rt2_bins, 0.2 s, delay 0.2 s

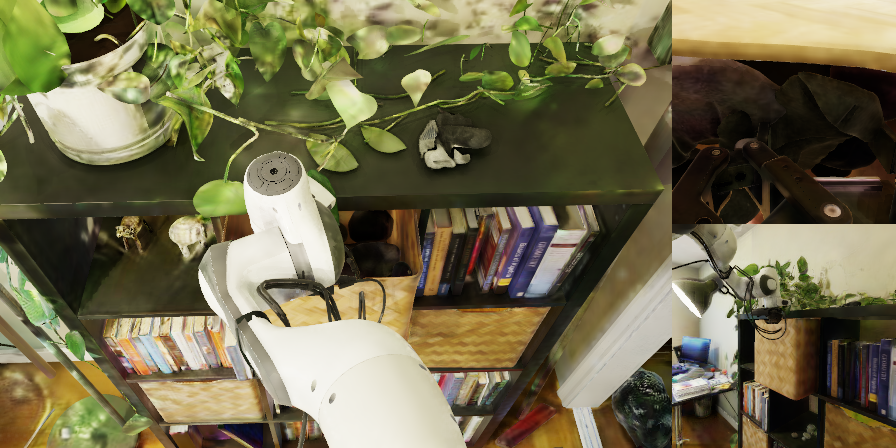R 587 149 221, 21 0 -98, 2 100 1, 73. Camera 41 106 1076, 60 -4 -80, -7 -100 0

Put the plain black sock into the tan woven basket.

0 128 128 128 128 129 128 0
